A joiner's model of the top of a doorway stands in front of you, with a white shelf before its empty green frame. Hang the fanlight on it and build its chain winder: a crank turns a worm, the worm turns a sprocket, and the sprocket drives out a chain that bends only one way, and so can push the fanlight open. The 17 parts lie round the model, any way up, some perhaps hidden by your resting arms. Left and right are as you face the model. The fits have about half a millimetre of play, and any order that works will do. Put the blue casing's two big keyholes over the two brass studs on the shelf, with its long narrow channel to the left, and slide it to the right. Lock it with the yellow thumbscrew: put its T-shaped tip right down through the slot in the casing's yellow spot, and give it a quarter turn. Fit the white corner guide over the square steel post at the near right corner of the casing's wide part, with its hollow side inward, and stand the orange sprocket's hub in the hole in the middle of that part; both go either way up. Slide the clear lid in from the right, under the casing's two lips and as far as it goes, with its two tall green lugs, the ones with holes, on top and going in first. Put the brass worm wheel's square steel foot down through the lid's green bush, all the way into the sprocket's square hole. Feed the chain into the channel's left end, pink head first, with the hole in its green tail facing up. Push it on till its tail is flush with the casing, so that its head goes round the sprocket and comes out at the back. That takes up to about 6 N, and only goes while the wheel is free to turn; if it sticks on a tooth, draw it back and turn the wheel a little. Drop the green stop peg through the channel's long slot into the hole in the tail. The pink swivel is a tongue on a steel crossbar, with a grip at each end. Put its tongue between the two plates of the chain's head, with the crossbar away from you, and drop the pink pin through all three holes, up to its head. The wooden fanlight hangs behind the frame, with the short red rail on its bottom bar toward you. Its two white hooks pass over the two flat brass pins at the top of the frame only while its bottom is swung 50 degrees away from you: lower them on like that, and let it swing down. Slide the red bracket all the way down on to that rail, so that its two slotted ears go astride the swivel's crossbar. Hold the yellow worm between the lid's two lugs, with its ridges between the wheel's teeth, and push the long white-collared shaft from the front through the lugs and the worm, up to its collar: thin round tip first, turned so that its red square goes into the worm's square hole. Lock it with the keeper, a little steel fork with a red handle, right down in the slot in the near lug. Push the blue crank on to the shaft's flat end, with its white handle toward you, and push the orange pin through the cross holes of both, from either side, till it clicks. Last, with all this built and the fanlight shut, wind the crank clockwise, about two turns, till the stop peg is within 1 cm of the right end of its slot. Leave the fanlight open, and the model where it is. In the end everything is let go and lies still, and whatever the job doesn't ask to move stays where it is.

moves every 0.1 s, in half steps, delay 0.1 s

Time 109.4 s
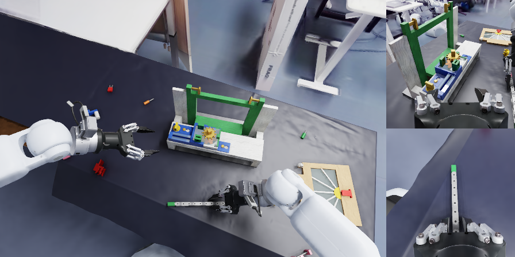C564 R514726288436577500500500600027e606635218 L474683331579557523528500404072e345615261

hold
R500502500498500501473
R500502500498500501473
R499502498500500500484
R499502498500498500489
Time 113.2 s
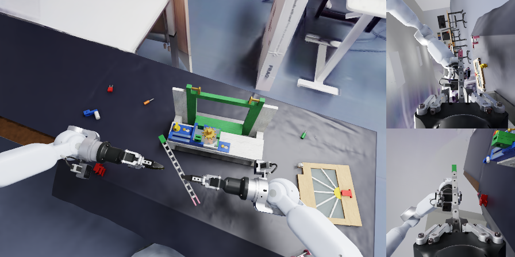C564 R491683304402502520505598518012e604644217 L480681309597503474500599513028e353628274

R489482493492508507490e509472503
R494488496
R497492499
R501494504
R501494504
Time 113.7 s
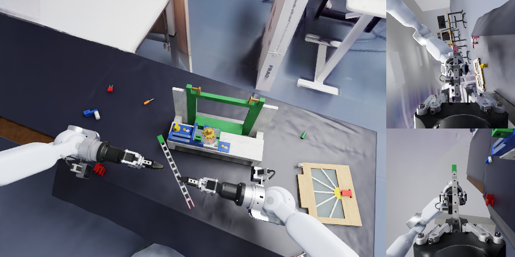C564 R489681302403498524501599512012e605641216 L480681309597504474500599513028e354627275

R501494504
R501494504
R501496504
R501496502
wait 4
L520500496
L535502492
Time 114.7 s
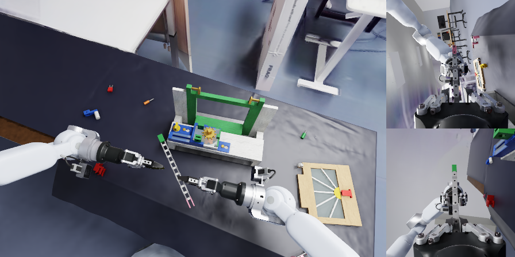C564 R489680303403498525501599512012e605641216 L480681310597504475500599513028e354627276

L540500487
L521498493
L516498492
L520500496
L521498493
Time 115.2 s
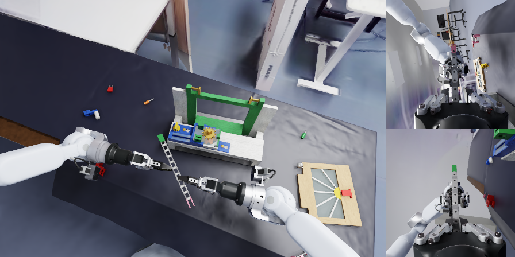C564 R489680303403498525501599512012e605641216 L487682308597504475500599513028e356628278

L513498496
L511498496e508492512
L513498496e509492514
L514500491
L515500493
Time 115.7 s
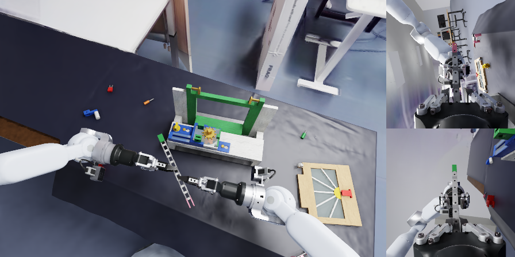C564 R489680303403498525501599512012e605641216 L491682307597503474500599513028e357628280

L509500495
L503500497
L501500497499500498473
L501500497499500498473
L499502498500500500485
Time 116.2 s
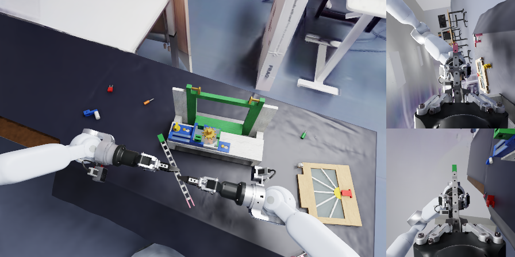C564 R489680303403498525501599512012e605641216 L492681307597503474501599513014e358628281

L499502498500500500490
L499502498500500500490
L499502498500500500490
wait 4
R502500499500500500514
R502500499500500500512
R500500500500500500509
Re501482516
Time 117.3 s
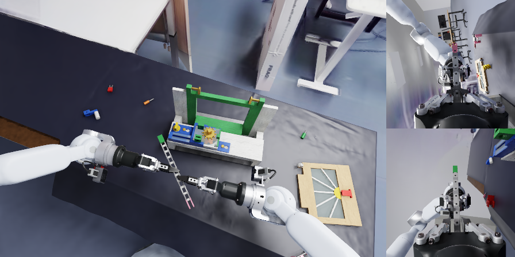C564 R489680303403498525501599512021e605640216 L492682306597503474501599513012e358628281

R523500494e508472504
R547506484
R560508490504502492500 Le505490509
R555508494508502487500 Le505488509
R538502506521504470500 L489502499493498504490
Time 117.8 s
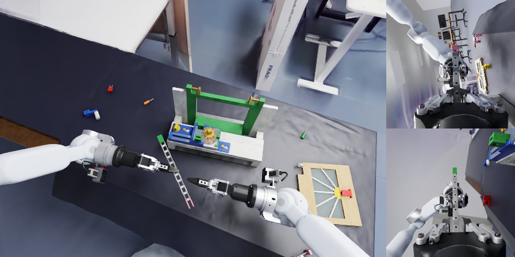C564 R498680301403501525505599515022e607635213 L492682306597503474500599513012e358627280

R525504519533506455500e516446478 L477506495486492509490
R518492521538504451500e514446478 L459514491478486516490
R516500518536504450500 L450518483471484520490
R516498518537504452500 L448518484469484521490
R515494518538502451500 L451516487469484521490
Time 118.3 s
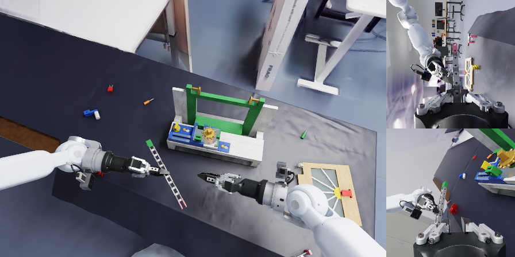C564 R506683306412533535546579540022e611625206 L483686305598512483487599494012e351622272

R515494518538504451500 L453516499471484520490
R513494519537504452500 L456514506471482520490
R511496515537502452500 L460516518471482520490
R510494518537502452500 L461516524471484520490
R506496513531502460500 L465516533471482520490
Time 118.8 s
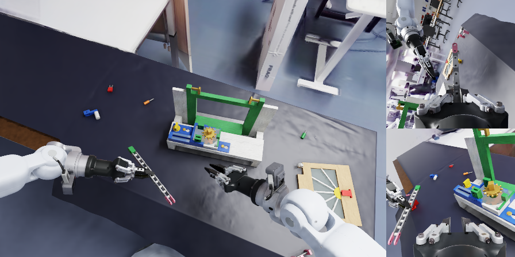C564 R512684313436555554576531558022e612620201 L471691306596529493471588463012e345615261

R502498506525502466500 L467514539471482520490
R501504502515502476500 L465514541471482520490
R495502497509498484500e499508504 L465514546474482522490
R497504497506498492500e500508500 L463516546472482522490
R494502496 L465516546471480520490
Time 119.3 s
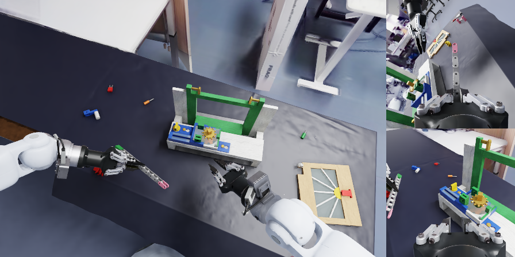C564 R514684315452558566581500559022e612619201 L461696315589546496462567435012e344613258

R494502496 L466518549474480522490
R497504497 L467518551472482522490
R496504495 L470514561471482520490
R497504497 L473516570471482520490
L476516580472482522490
